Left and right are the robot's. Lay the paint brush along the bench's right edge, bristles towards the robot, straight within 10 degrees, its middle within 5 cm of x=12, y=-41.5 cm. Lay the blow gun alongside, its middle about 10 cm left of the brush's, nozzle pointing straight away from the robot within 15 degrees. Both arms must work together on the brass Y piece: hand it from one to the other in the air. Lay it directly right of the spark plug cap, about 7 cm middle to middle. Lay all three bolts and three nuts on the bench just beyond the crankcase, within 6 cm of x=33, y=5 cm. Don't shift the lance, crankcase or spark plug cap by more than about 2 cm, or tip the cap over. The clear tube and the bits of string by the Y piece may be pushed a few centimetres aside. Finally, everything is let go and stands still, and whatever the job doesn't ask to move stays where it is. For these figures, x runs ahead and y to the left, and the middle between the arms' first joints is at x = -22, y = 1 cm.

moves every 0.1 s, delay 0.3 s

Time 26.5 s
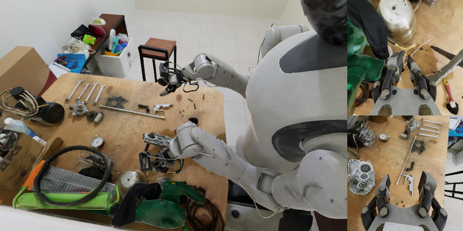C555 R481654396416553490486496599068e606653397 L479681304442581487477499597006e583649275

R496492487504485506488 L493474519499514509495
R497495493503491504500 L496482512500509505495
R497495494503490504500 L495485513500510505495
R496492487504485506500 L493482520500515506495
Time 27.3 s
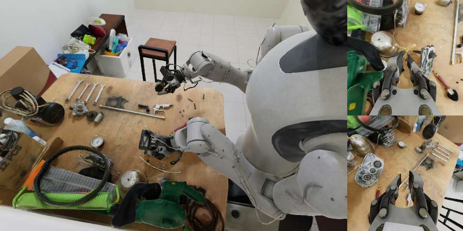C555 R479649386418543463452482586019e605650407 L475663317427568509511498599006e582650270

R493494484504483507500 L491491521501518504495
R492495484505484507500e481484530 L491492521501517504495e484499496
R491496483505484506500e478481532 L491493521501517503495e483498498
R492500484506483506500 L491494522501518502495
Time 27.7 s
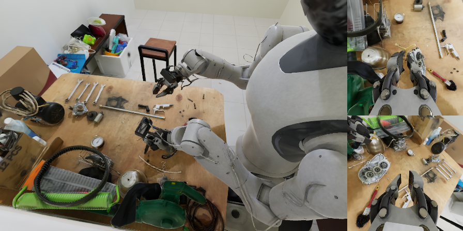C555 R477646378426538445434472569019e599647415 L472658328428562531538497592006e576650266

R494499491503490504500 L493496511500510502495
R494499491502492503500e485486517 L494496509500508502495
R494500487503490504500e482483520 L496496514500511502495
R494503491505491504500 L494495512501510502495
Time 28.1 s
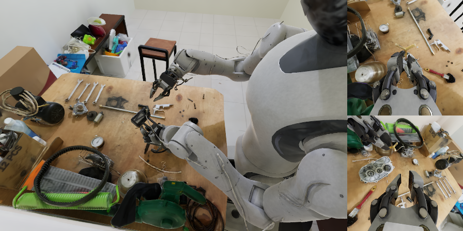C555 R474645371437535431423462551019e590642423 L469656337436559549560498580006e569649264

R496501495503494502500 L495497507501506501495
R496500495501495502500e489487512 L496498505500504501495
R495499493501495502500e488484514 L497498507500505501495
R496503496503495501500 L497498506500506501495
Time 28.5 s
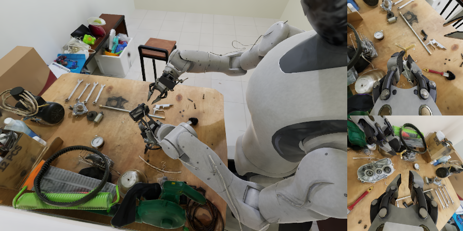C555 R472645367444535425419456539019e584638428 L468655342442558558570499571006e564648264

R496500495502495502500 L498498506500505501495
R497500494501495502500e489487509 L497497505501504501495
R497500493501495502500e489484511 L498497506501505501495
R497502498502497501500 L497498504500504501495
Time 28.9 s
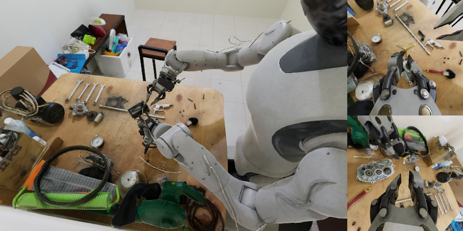C555 R471645364449535421418453532019e580633431 L467654345446557562575499566006e561647264

R497500500 L498499501
Re498495504
Re499495504
hold
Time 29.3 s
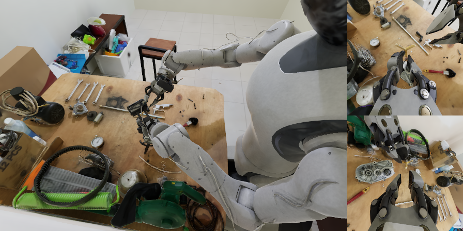C555 R470645362453535419417451527019e576630433 L466653347449556565579500561006e559647264

hold
hold
R495503494499502502500
R491506488499504503500
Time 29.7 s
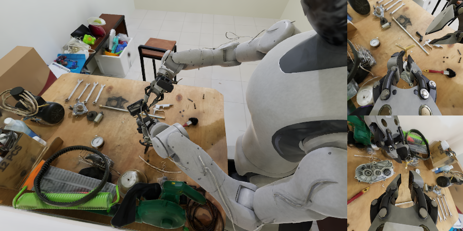C555 R470645362453535419417451527019e576629434 L466653347449556565579500561006e558647263

R494508485498503501500
R495507487498502501500e496498500
R497505493e496493505
R499504496
R496502496
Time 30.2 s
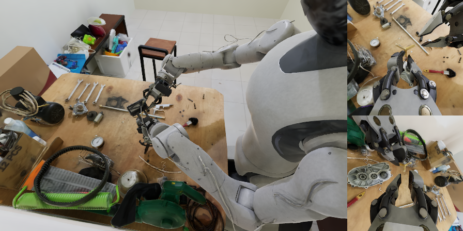C555 R466647358448531421420449532019e575631432 L466653347449556565579500561006e558647263

R496502493
R496502493
R496502493
R497502494500501500500e496496501
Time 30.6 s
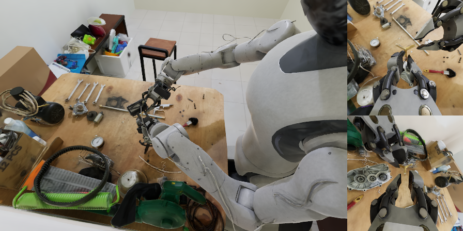C555 R465648356447531421421449533019e574629432 L466653347449556565579500561006e558647263

R498501496500501500482e497495503
R500501499501500500482
R500500500501500500493
R500500501500500500496
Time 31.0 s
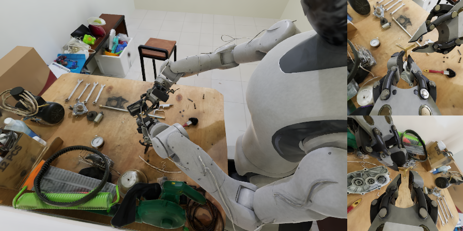C555 R464649353447530421421449534013e572630431 L466653347449556565579500561006e558647263

R500500501500500500495
hold
hold
hold
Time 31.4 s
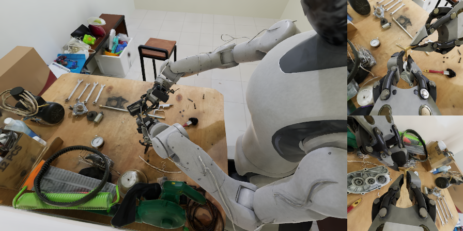C555 R464649353447531421421449533006e572629432 L466653347449556566579500561006e558647263

hold
hold
L500500500500500500514
L500500500500500500511
L500500500500500500508
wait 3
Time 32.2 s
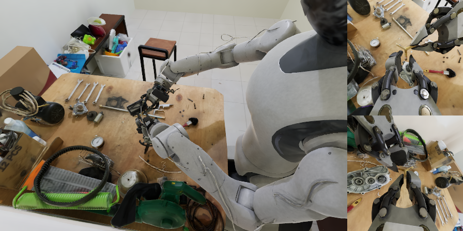C555 R464649353447531421421449533006e572629432 L466653347449556566579500561015e559647263

L506493491
L512486482500499500500
R506499511 L508487474500492500500
R511497523500502500496 L503493470500486500500
R510504531499505497496 L500498469501484500500
R508510532498507496496 L497501469501483500500
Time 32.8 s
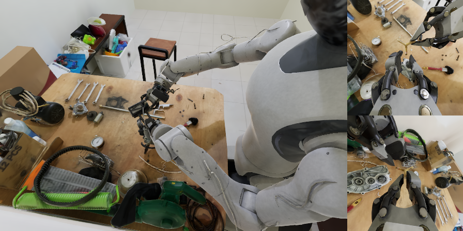C555 R464648354447531421421449533006e573629433 L469650342448556564578500563016e561647261

R503517531497509495496 L495502469500482500540
R500521529497511494496 L495500470500482500540
R499523528497511493496 L495500470501482500540
R500522528496511493496 L494500469501482500540
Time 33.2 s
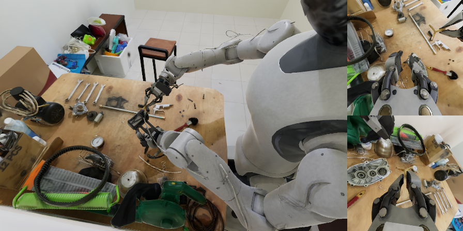C555 R467650365442530425422452541006e579627437 L468649329434556549560500580022e569649260

R498522529496511493496 L493500469501482500540
R499523528497511493496 L493500470501483500540
R498522528497511493496 L497500484500491499530
R499521528497511493496 L500500496500498499516
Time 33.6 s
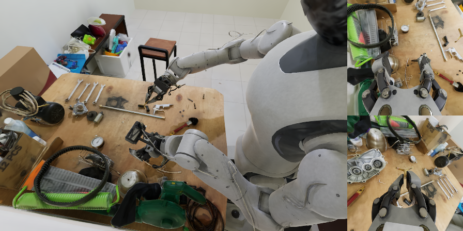C555 R466657377433532433426462556006e585627439 L465649315423556530536500593083e575650261

R499521529497511494496 L499498500501499500505
R499522528496511494496 L499498500
R499522528496511493496
R499521527497511493496
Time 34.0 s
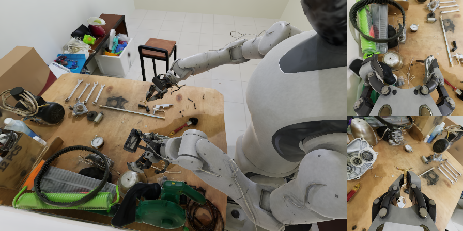C555 R465665389426535443433472569006e588627439 L464650309420557521525500597120e576650263

R498521527497511494496
R498521526496511494496
R498522527496511494496
R498521526496511494496
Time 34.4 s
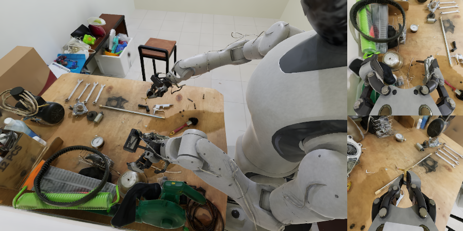C555 R464674400421540454444481580006e590628439 L464650309420557521525500597120e576650263

R499521527496512493496
R499520526496511494496
R498521523496510495496
R497521520497509495496
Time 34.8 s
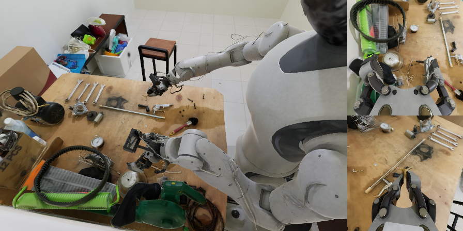C555 R462682412418545465457491590006e590630437 L463650309420557520524499597120e576650263

R497515513498506496496
R496512506499503498496
R496512503
R497513501499501500496
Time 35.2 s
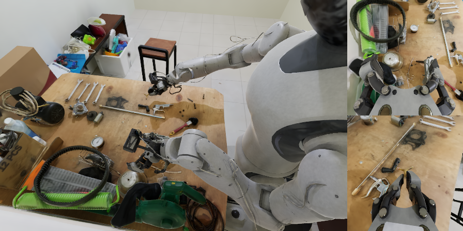C555 R462690421417550474469498595006e589632435 L463649309420557520524499597120e576650263

R497510501e496507492
R498508499
R498506498
R498507498
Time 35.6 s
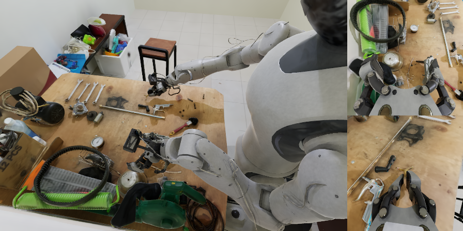C555 R460695423417550476471499596006e587634433 L463649309420557520524499597120e576650263

R498506498
R498507498
R499505498
R499502498499500500516
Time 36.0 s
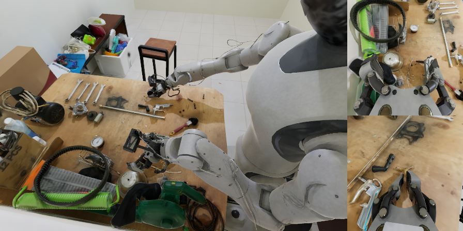C555 R460698423417550476472499596006e585635431 L463649309420557520524499597120e576650263

R500501498500500500516
R500501499500500500511
hold
R501501498
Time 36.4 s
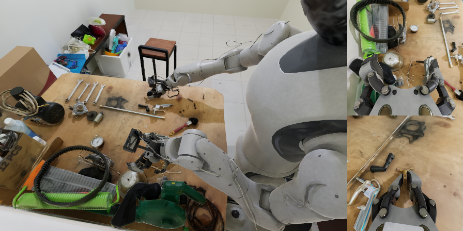C555 R459699423417550476472499596013e584636430 L463649309420557520524499597120e576650263

R501501498
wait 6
R506488501500501499500
R512475503
R521475504500503496507
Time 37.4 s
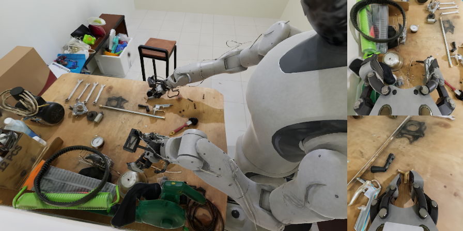C555 R459699423417550476472499596020e585635431 L463649309420557520524499597120e576650263

R528484504500506492507
R533493500500508491500
R534497500500509490500
R535499498500508489500
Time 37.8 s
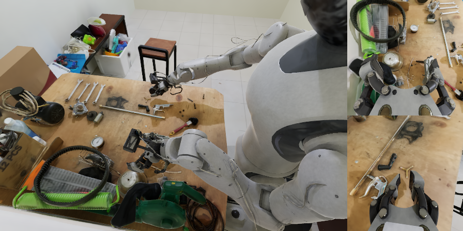C555 R466692423419555479477502597024e592633435 L463649309420557520524499597120e576650263

R533498498500508490500
R533498498499508490500
R534499498499508490500
R533499499500508490500e517494502
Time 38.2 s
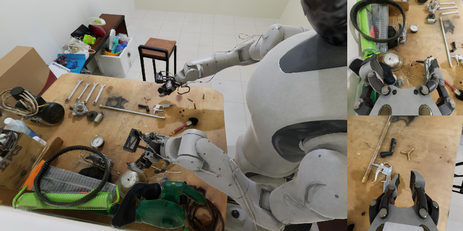C555 R480692423426567490491505599026e602629439 L463649309420557520524499597120e576650263

R533499499500508489500e515495501
R532498498499509490500
R532498498499509490500
R533499498500509490500
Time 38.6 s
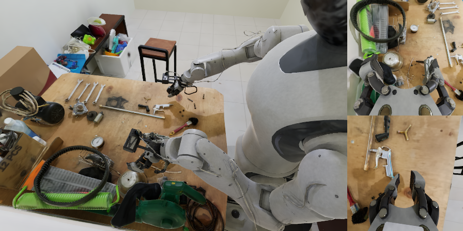C555 R494693422438578498505507600026e609625441 L463649309420557520524499597120e576650263

R533499498500509490500
R533499498499508489500
R531499499499508490500
R517498500500505495500
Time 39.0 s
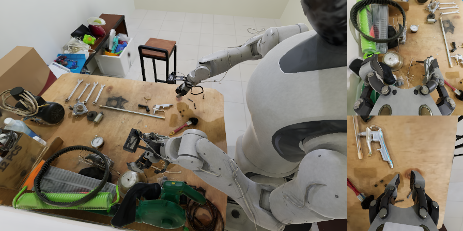C555 R509693421451587505521506598026e613622442 L463649309420557520524499597120e576650263

R515498499500504495500
R518498500500505494500e505502497
R516498500500504495500e507504496
R511499499500504497500
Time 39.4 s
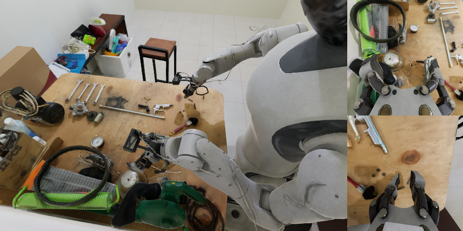C555 R520693420463593508531504595026e615619443 L463649309420557520524499597120e576650263

R509499500500503497500
R508499500500502497500
R507499501500502498500e504505496
R506499501500502498500e505507494
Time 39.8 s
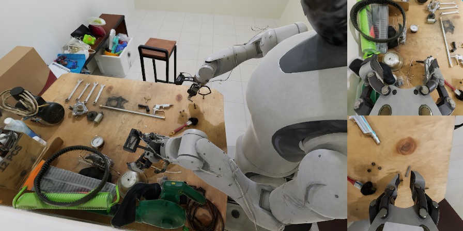C555 R526693420471595510537502593026e617620443 L463649309420557520524499597120e576650263

R506499499499502498500
R505498500500502499500
R505498500500502498500
R503499501e502505496
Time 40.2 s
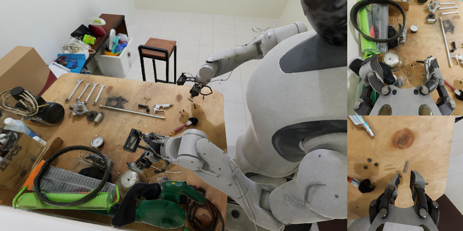C555 R530694420475596510540501592026e618621442 L463649309420557520524499597120e576650263

R498498502e502505496
R498499500
hold
R498499501
